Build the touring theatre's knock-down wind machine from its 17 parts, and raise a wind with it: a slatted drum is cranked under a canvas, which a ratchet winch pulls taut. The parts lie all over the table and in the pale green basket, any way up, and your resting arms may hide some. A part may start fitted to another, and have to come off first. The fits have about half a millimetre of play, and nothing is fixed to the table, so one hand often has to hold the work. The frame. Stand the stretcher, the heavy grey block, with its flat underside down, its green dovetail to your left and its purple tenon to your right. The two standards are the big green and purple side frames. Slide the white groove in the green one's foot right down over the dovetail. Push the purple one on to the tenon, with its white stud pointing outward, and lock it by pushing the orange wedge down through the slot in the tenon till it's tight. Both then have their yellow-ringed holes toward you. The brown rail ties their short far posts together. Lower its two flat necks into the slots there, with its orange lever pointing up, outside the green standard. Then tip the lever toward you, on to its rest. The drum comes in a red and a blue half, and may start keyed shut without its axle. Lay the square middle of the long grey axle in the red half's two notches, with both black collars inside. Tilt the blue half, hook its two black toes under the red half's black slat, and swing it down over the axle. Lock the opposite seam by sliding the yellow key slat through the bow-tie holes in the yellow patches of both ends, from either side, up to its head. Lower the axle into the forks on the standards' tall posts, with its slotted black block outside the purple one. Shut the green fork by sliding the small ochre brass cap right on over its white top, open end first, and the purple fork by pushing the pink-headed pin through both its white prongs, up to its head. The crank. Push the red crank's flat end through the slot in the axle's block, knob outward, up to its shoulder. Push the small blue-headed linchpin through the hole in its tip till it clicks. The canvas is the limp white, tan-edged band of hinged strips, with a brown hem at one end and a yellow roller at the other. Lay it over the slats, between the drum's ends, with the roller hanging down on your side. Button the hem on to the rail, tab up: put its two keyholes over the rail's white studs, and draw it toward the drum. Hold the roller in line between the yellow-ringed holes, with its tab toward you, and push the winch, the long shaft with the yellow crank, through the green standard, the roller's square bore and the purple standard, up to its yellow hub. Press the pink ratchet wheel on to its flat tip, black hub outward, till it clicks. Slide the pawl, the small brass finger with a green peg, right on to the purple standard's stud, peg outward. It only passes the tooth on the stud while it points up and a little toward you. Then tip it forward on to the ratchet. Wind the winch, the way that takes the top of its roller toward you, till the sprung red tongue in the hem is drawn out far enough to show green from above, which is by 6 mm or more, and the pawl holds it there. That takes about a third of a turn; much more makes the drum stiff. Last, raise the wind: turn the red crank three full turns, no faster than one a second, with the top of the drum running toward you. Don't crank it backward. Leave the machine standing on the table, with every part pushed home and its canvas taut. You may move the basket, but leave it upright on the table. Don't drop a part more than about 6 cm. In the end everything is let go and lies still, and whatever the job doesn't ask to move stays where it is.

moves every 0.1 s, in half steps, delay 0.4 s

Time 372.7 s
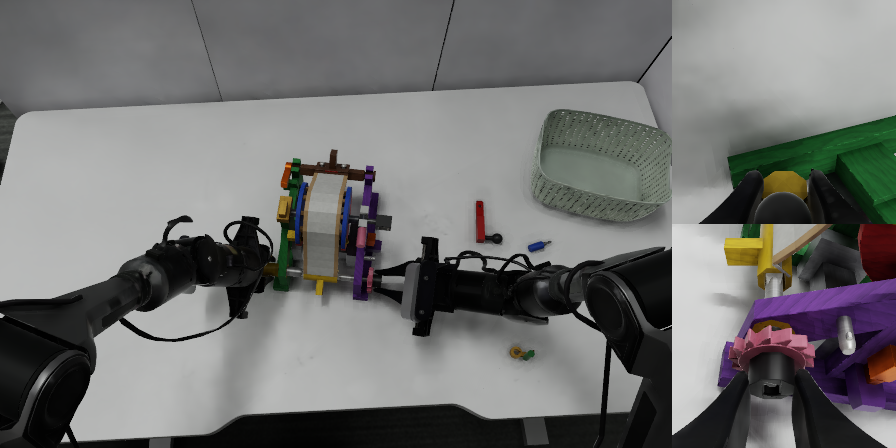C564 R515711324419551530513465593019 L472710328529590531512464593020

R492500499 L507500496
R486496496500498503490 L513500494
R479492494501496504490 L518500493499502498490
R474488494502494506490 L522500489
R467484492504494507490 L525498486497504497490
R462482493504492507490 L529498485497506497490
R458480491505492509490 L531498484497506497490
R459480493505492509490 L531498484497506497490
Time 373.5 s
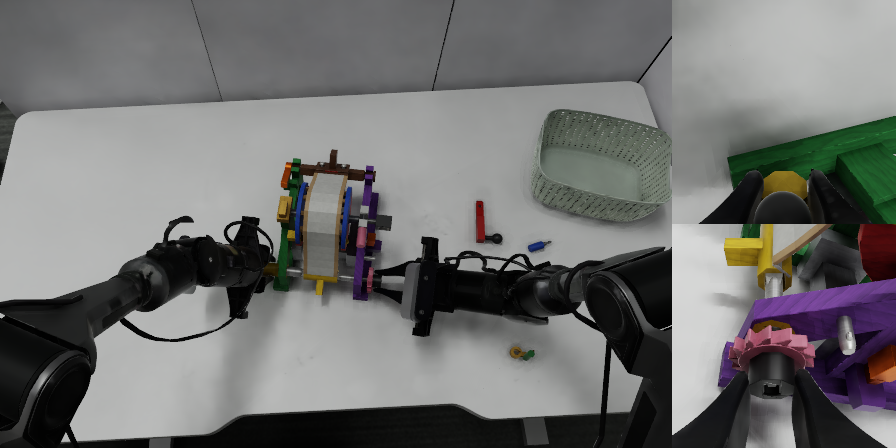C564 R515711324419551530513465593019 L472710328529590531512464593020

R461480491505492509490 L531498484497506497490
R461480491505490509490 L531498484497506497490
R462482493505490509490 L531498484497506497490
R471486494504492507490 L524498488
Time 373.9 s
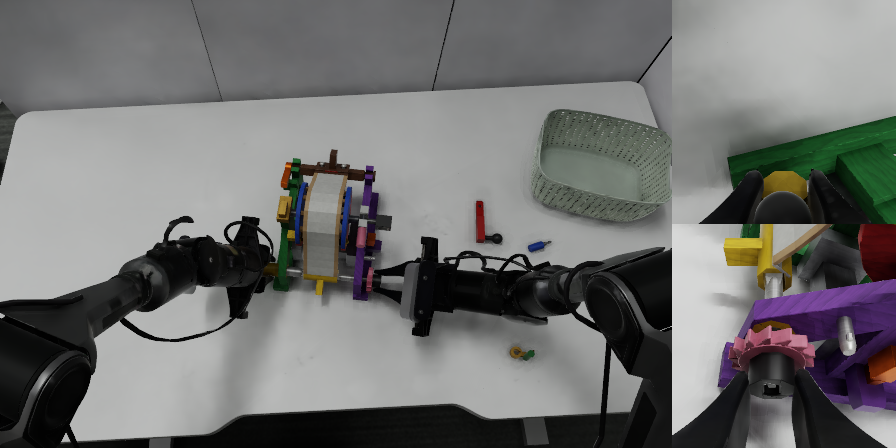C564 R515711324420551531513465593019 L472710328529590531512464593020

R476490494502494506490 L518500490499504498490
R480494496501496504490 L515500493
R483496496 L510500494499502498490
R483496496 L510500494
R487498498500498503490 L506500498
R491500502500500500490 L500500500500500500490
R493500501 L498500501
R493500501
R493500501
R493500501
R493500501
R493500501
R493500501
R493500501
R493500501
R496500501
R498500501
R498500501500500500514
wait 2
R502502499498500501491
R502502499498500501491
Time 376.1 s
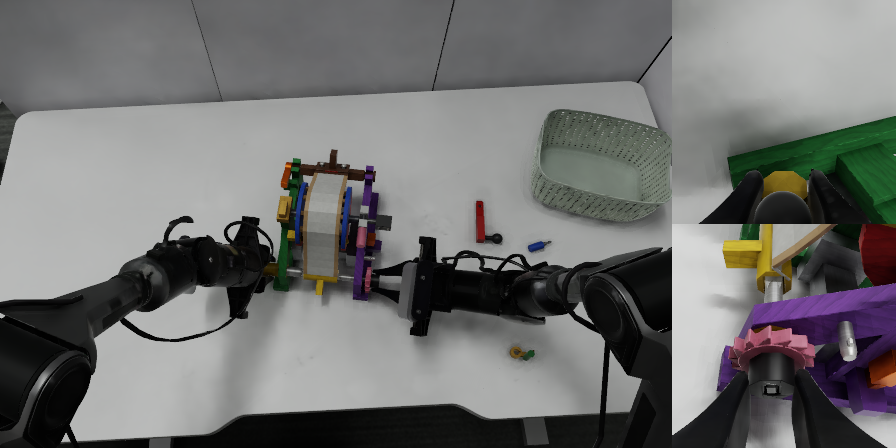C564 R514711324420551531513465593020 L472710328529590531512464593020

R502502499498500501495
hold
hold
hold
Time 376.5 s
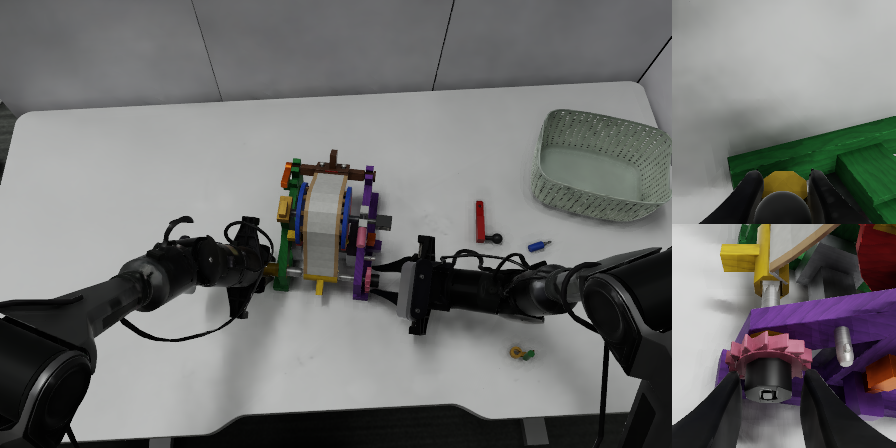C564 R514711325419551531513465593023 L472710328529590531512464593020

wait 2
R502502499500500500477
R502500499500500500477
R500500500500500500482
R500500500500500500482
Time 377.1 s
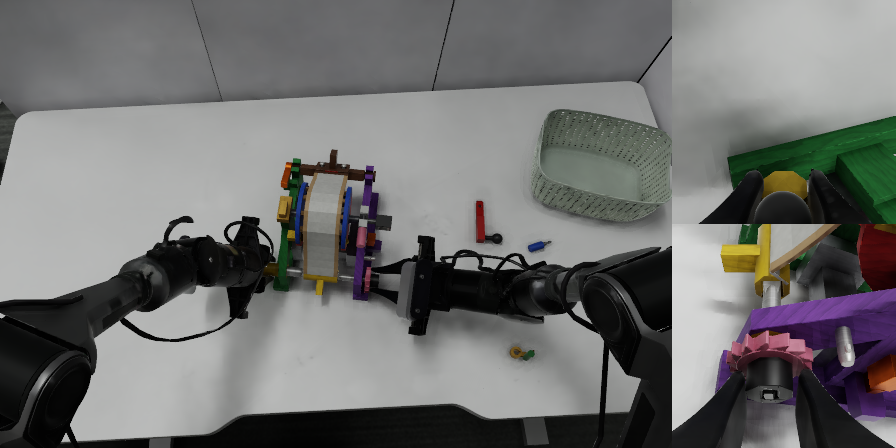C564 R514711324419551530513465593023 L472710328529590531512464593020

R500500500500502500482
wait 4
R496500498500500500490 L505500496
R489498496500498503490 L512498492500502500490
R481492493501496504490 L519498492499504498490
R474486491504492507490 L526498488
R470480489505490509490 L531496484497506497490
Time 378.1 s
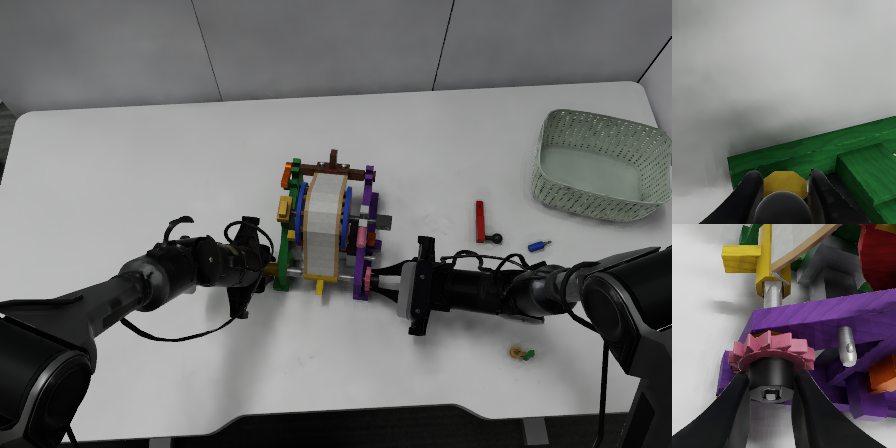C564 R513711324419550530513465593019 L472710328529590531511464593020

R464476489506488510490 L537496482497508497490
R461472489506488510490 L541496480499508496490
R457470487508486512490 L543494479498510494490
R457470487508486512490 L543494479499510496490
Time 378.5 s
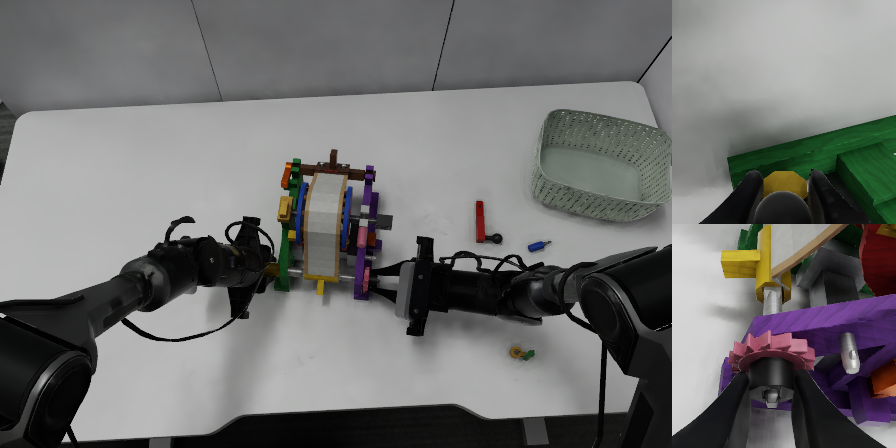C564 R513711324419550531514466593019 L473710328529590531511464593020

R459472486508486512490 L543494479497508497490
R459472486508486512490 L543494479496508495490
R460470487508486512490 L543494479498508494490
R468478491507488508490 L533496483497508497490
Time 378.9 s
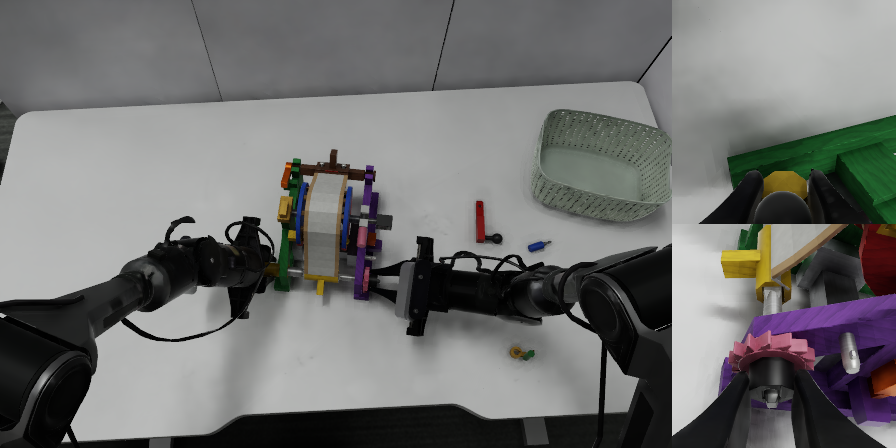C564 R513711324419550531514466593019 L473710328529590531511464593020

R475484492505492506490 L525498486499506498490
R482488494504494505490 L519498489
R485490495503494503490 L516498491499504498490
R485492495503494503490 L515500490
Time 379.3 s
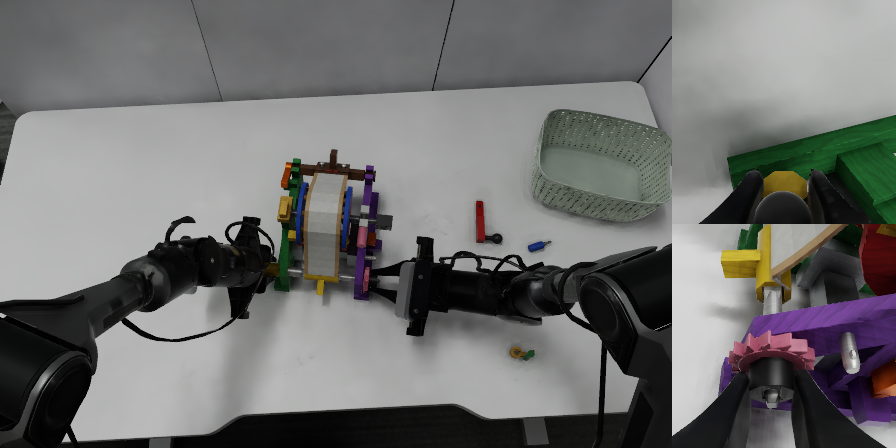C564 R513711324419550531514466593019 L473710328529590531511464593020

R490494498501496502490 L510500494
R494496500 L505500496500502500490
R498500501502498499490 L500500497500500500490
R500502503 L497500500
R500500503
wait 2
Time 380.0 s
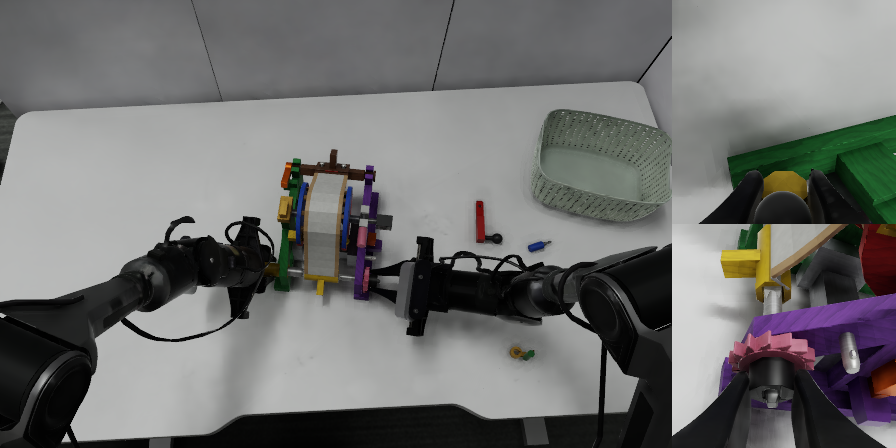C564 R513711324419550531514466593019 L473710328529590531511464593020

hold
R498500501500500500514
R497500500500500500508 L500500497
R519486492 L502500499
R544474483
R570474498496514495500
R582480516492528494500
R597494543485546489500
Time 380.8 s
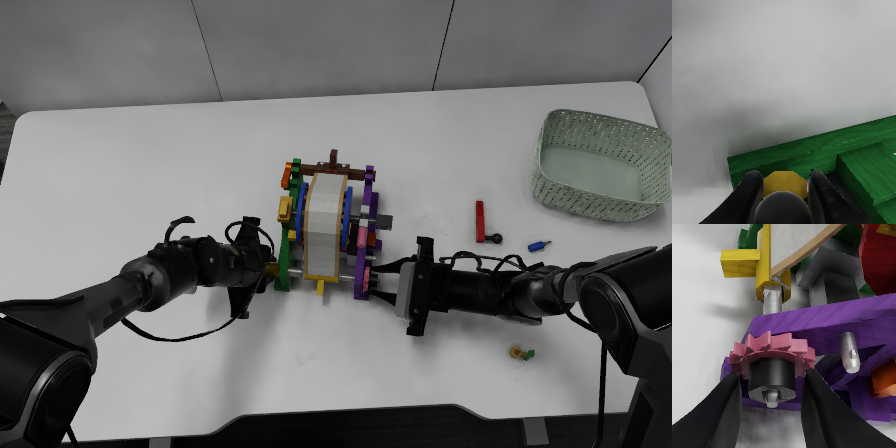C564 R513711324419550531514466593027 L473710328529590531511464593020

R610506561481560484500
R621510564477570485500
R629510561475576487500
R633510547474578491524
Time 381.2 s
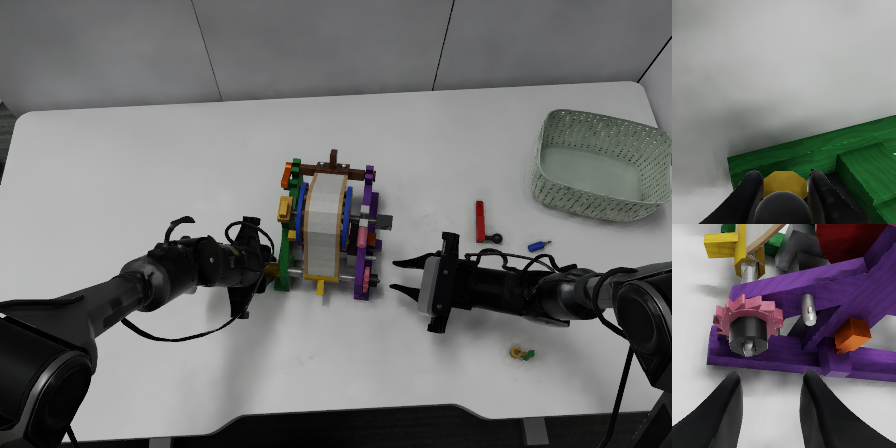C564 R525706327424552538523467591027 L473710328529590531511464593020

R635510534474578494524
R635508519473578497511
R633506507473578499500
R630506491471578504500
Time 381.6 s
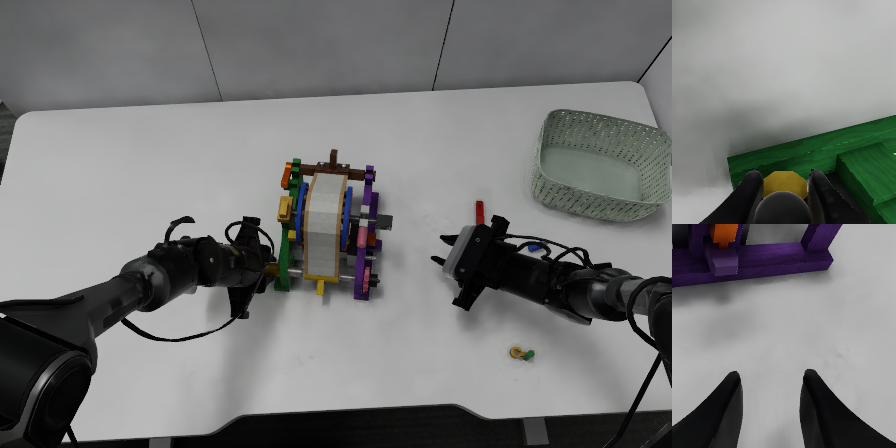C564 R542708337444562555551473582033 L473710328529590531511464593020

R625506480471578506500
R618508465471578509500
R611508454471576512500
R610508432467588520500
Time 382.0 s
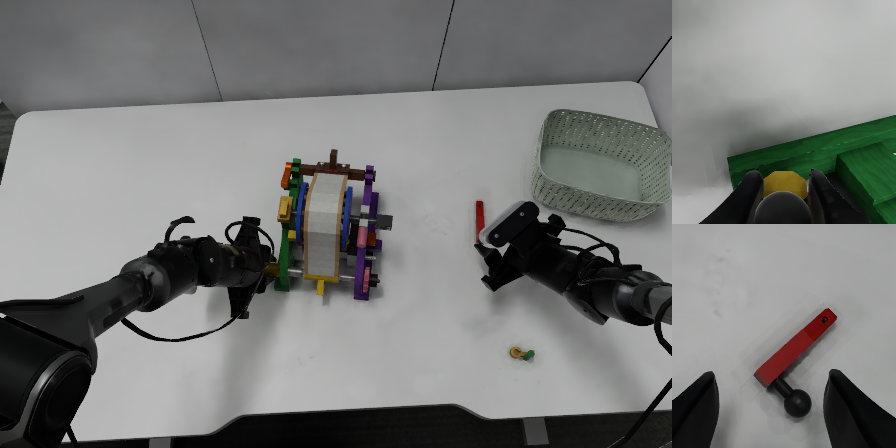C564 R563708342472571564580480557050 L473710328529590531511464593020

R610508413463598527500
R583508418468584525500
R555510432473562521500
R536512432476556521500
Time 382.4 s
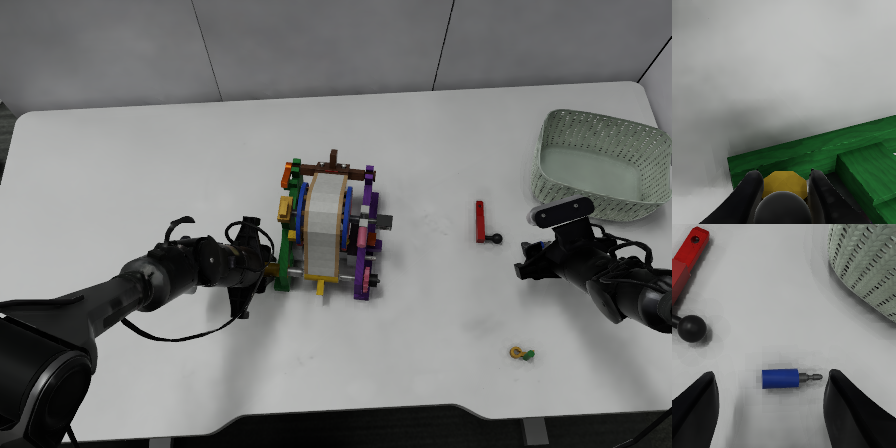C564 R582709338496580560597490521050 L473710328529590531511464593020

R534514426474560525500
R526514420472566529500
R518514416471568533500
R505512417472570535500
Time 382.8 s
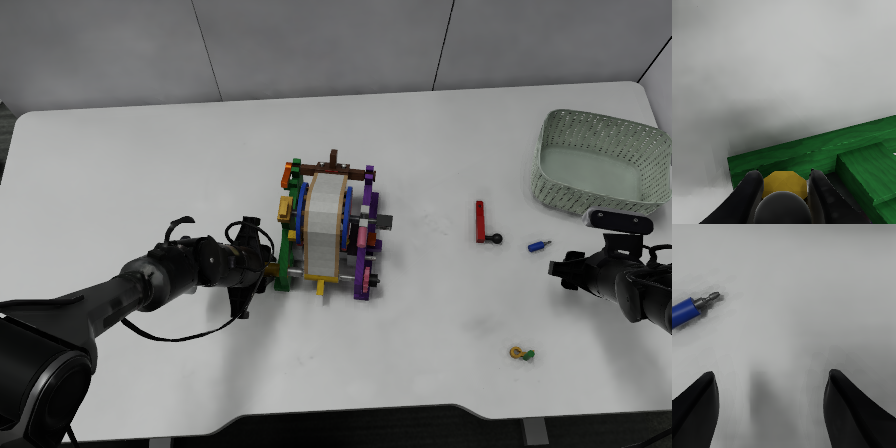C564 R595710327509589545597501478050 L473710328529590531511464593020

R495508417473570536500
R483504422474568538500
R475502424474566541500
R463496429474566543500
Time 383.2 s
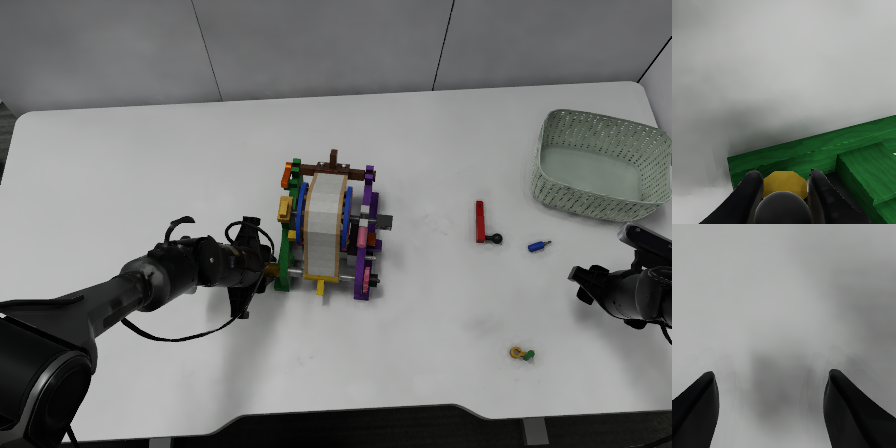C564 R600712314508596526580509441050 L473710328529590531511464593020

R454492431474564546500
R444484440475564548500
R439480447475562551500
R432472455476560552500
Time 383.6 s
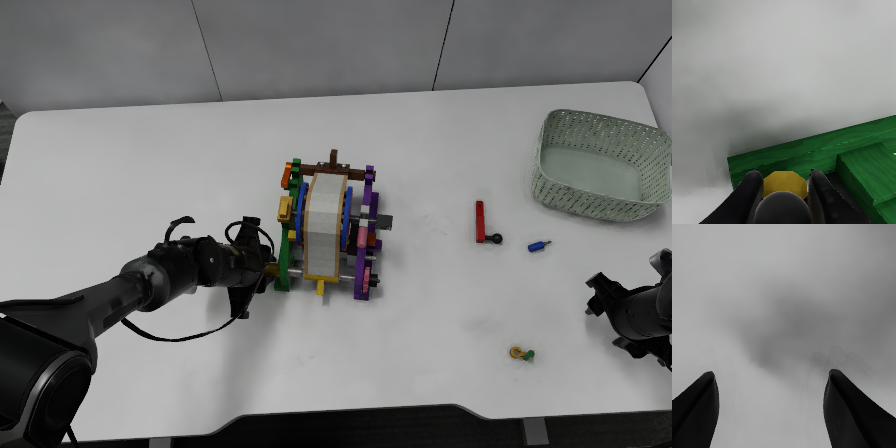C564 R598711304496599513551513415050 L473710328529590531511464593020

R429466463479560555500
R425456475480558557500
R423448481481556558500
R444460487487538543500
